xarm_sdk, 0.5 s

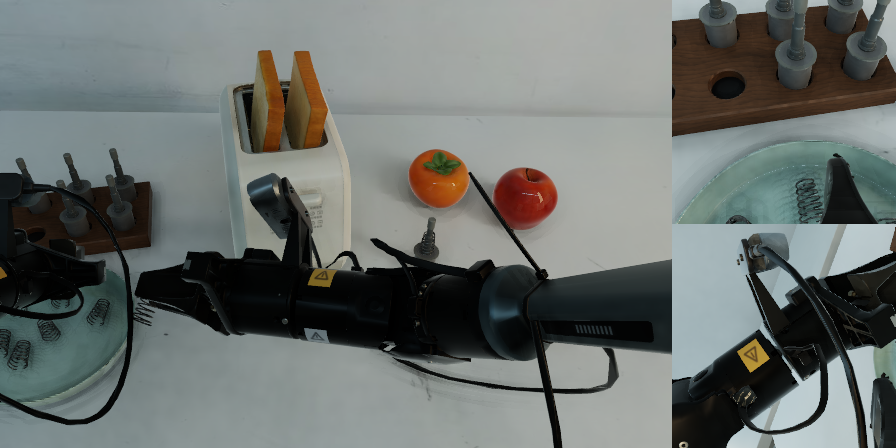R 330 166 145, 24 96 -16, 37 -25 -90, 14. L 416 299 90, 81 1 -59, 1 -100 1, 36. Camera 19 29 507, 73 -2 -68, -1 -100 2
right.set_servo_cartesian([329.6, 166.3, 145.0, -100.3, -24.3, -9.9])
right.set_gripper_position(119)
left.set_servo_cartesian([415.6, 299.3, 90.5, 179.4, -53.9, 1.2])
left.set_gripper_position(303)

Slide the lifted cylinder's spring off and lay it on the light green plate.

right.set_servo_cartesian([329.5, 166.2, 144.8, -100.4, -24.3, -9.9])
right.set_gripper_position(87)
left.set_servo_cartesian([342.9, 269.1, 119.1, 179.9, -55.8, -4.3])
left.set_gripper_position(301)
